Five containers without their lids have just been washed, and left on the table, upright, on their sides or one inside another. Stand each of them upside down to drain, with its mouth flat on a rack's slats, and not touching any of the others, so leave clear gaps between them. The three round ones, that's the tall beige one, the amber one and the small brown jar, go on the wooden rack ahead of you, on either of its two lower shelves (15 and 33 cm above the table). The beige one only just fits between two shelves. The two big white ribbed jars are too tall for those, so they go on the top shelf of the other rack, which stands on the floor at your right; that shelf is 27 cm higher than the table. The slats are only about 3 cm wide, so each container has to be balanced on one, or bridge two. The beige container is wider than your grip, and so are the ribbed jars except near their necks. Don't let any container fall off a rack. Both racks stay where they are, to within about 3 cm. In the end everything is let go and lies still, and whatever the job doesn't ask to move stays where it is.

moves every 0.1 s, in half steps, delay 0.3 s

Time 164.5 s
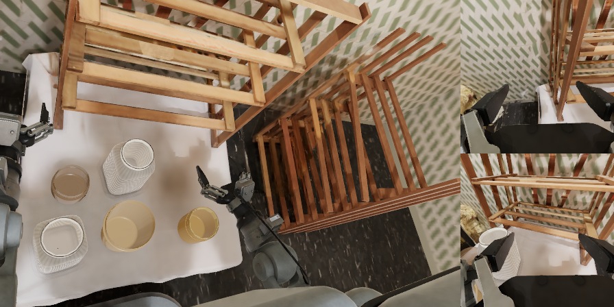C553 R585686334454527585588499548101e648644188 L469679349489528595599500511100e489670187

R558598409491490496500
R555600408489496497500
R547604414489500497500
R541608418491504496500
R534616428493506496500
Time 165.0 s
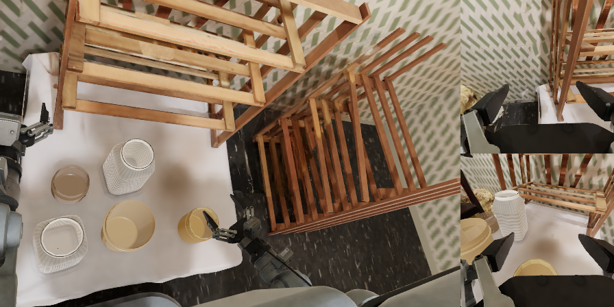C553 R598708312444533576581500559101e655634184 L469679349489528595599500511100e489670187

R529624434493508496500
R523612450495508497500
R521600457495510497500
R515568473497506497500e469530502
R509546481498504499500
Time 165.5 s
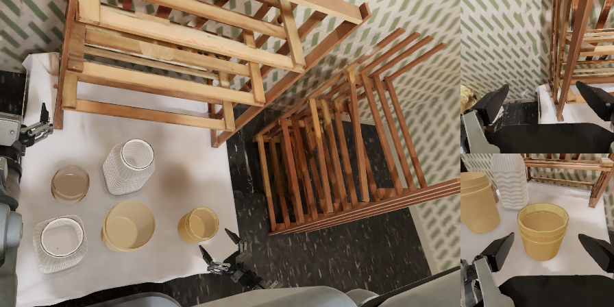C553 R605733297448538577583500556101e650636182 L469679349489528595599500511100e489670187

R507518496
R504508499
hold
hold
hold
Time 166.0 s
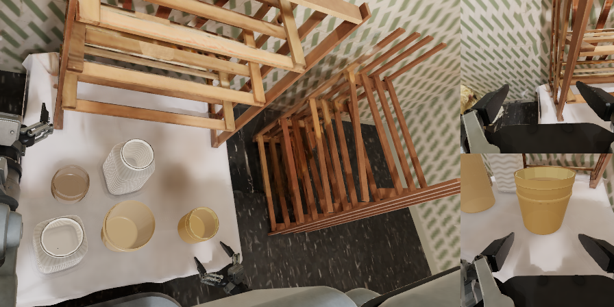C553 R608745291452540578585500552101e645642183 L469679349489528595599500511100e489670187

hold
R486506523
R473514543
R465512551
R469512546
R475508536
R480502533
R481500530
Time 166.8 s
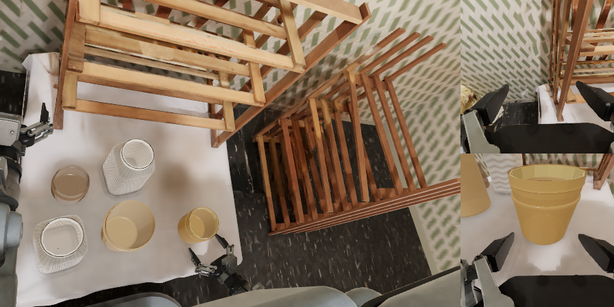C553 R602748300452540578585500552101e643647186 L469679349489528595599500511100e489670187

R480498533e510510520
R478498533e512510521
R478498531
R485498519502500499460
R494498508502500499460
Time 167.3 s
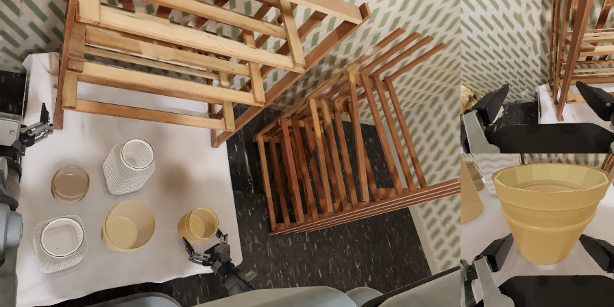C553 R598749308452540578585500552101e642651190 L469679349489528595599500511100e489670187

R498500501500500500460
R500500500500500500460
R500500500500500500460
R500474500
R500450500
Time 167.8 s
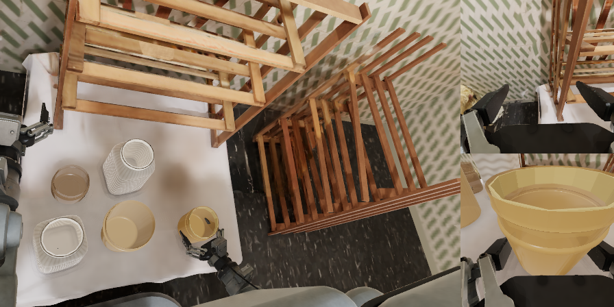C553 R596748310452540578585500552096e643652192 L469679349489528595599500511100e489670187

R501432502
R501432502e529460479
R501456502e524474489
R498482499
hold
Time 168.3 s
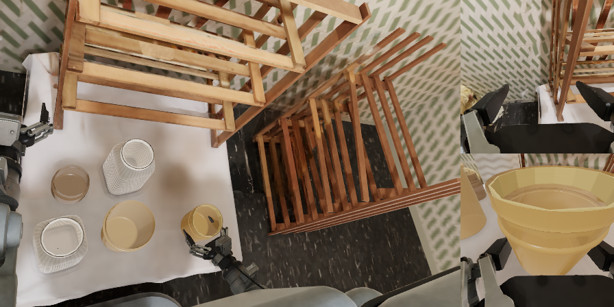C553 R597738310453540578586500552096e645647188 L469679349489528595599500511100e489670187

hold
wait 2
R501494504505498495490
R502486508509498489490
R502466520523494477490
R502452529534490466490
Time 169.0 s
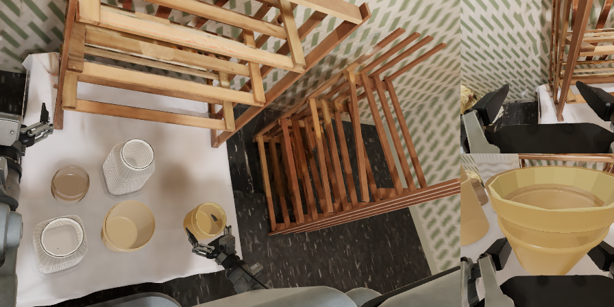C553 R596736310453540578585498553096e647645187 L469679349489528595599500511100e489670187

R504438538544488457490
R506432542549488451490
R507428546550488449490
R505426546550490449490e508502508
R503424549549492447490e514502515
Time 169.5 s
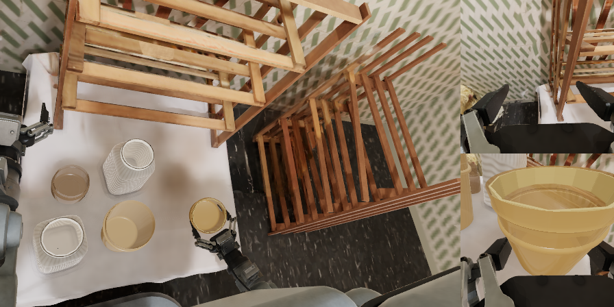C553 R597725317457530585571453552096e646644186 L469679349489528595599500511100e489670187

R496428547548492447490
R497426549548492447490
R500426552549494447490
R501424554549496447490
R501426554549498447490
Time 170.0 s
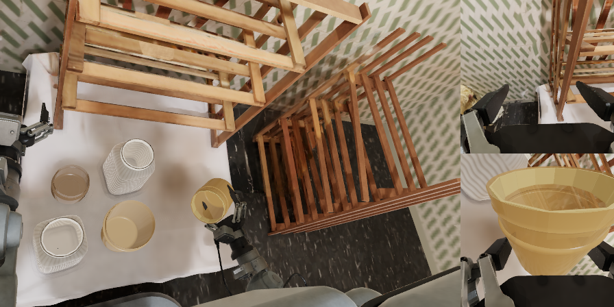C553 R598709327459513590536412529096e647646188 L469679349489528595599500511100e489670187

R501422556549498447490
R502422558550500449490e521518544
R502418560552500448490
R498420559551500446490
R503418562552502448490
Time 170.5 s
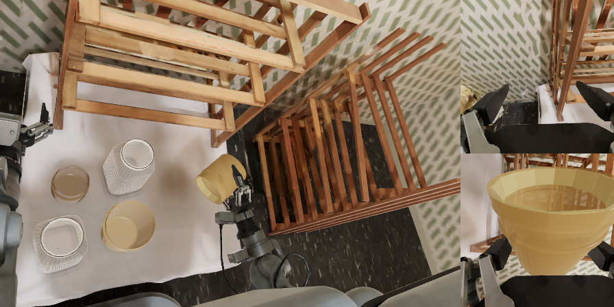C553 R598691340458493591487402487096e648650195 L469679349489528595599500511100e489670187

R508414564552502450490
R513412569554502449490
R516410570554504449490
R521406573555506451490
R523404575555504453490e523508591
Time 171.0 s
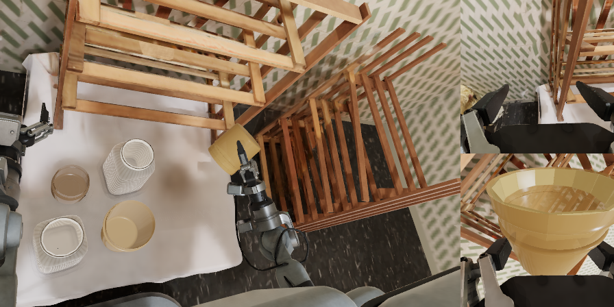C553 R598670355450474583446435447096e653654209 L469679349489528595599500511100e489670187

R513418575547504462490e511512592
R503436576539504468490
R478468569522502481490
R465488568510502493490
R457508556e448536552
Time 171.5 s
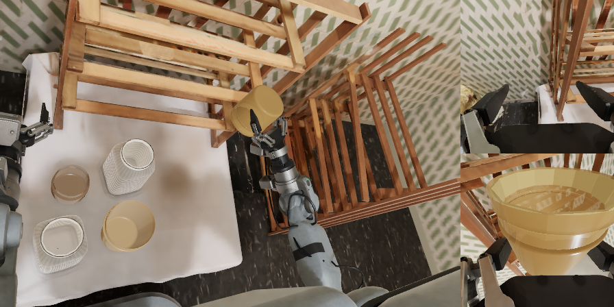C553 R601649372439461569428491431096e657658230 L469679349489528595599500511100e489670187

R462516548e445534542
R477520536
R486520525
R495522512
R497520505e471516502
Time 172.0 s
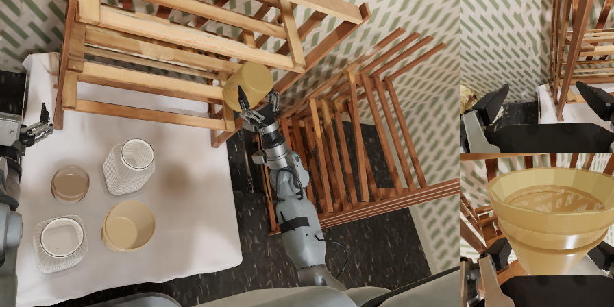C553 R592648385437459566428500431096e649664244 L469679349489528595599500511100e489670187

R501512504e477514498
R504512505
R503512503
R503512503
R503512503
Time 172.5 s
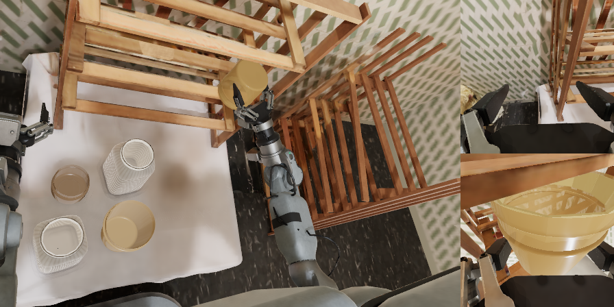C553 R590650387437458565428501431096e644667246 L469679349489528595599500511100e489670187

R503512503
R503512503
R503510503
R503510503
R502510501
R502510501
R502510501
R502510501
R502506501
R500502500
R500502500500500500514
R499502498500500500506e491506496
R499502498500500500505e491506496
R501496498
R502494499
R500494500
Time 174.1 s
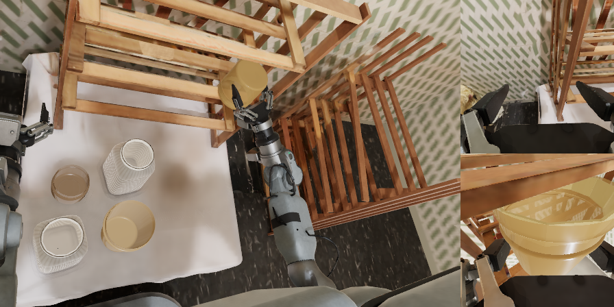C553 R590651388437459566428500431100e643667246 L469679349489528595599500511100e489670187

R500494500
R513494486
R524496475
R542498457
R551496446
R555504437494500502500e512492430
R545512431488500508500e505492422
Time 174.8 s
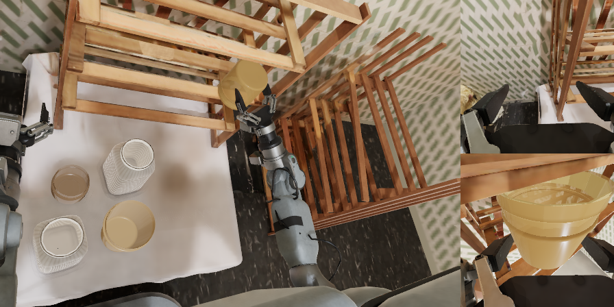C553 R593651384437459566428500431100e645666242 L469679349489528595599500511100e489670187

R529536432468498519500
R506556432454496528500
R489568430445496532500
R480572429442494537500
R474568428442494539500
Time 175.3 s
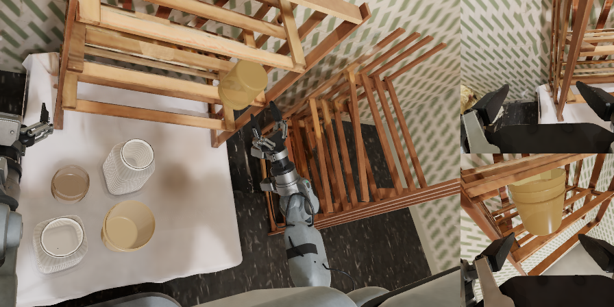C553 R604657367441465573430477432101e648662222 L469679349489528595599500511100e489670187

R472570429442494539500
R465566427442494539500e501462431
R461566428443494541500e501462437
R452564426443492541500
R452564426443494541500
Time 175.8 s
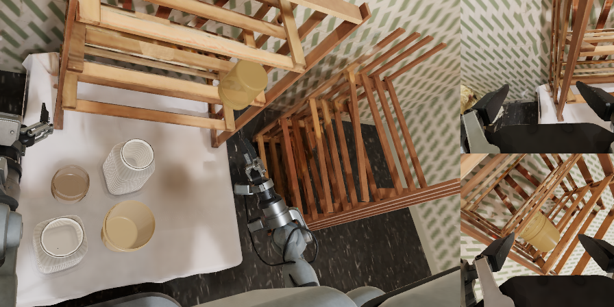C553 R599674352446485583448428454101e647656203 L469679349489528595599500511100e489670187

R448562425443494541500
R444564424441494541500
R446568426442494539500e510474476
R448570425442496539500e524474489
R449580423440496540500
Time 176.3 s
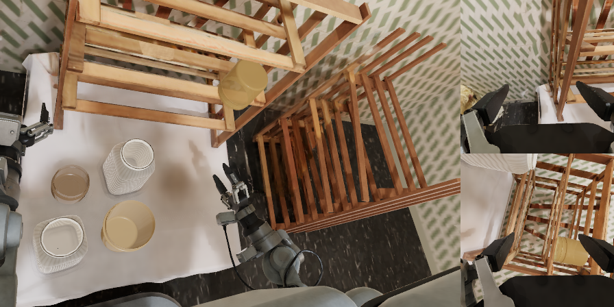C553 R588691334443509582483401499101e645649190 L469679349489528595599500511100e489670187

R449584421440498540500
R456590423440500538500e521492509
R458594423440500538500e531496520
R462600423439500536500
R462602423439502536500
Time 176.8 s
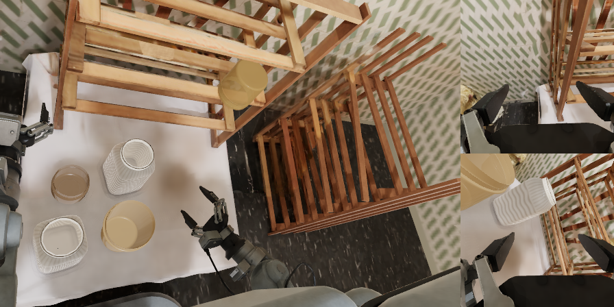C553 R576709316435527571519415549101e647645187 L469679349489528595599500511100e489670187

R465602427439504536500
R469606426439504534500e507526540
R473596435446502530500e506526542
R479588441453502526500
R485560461467502517500
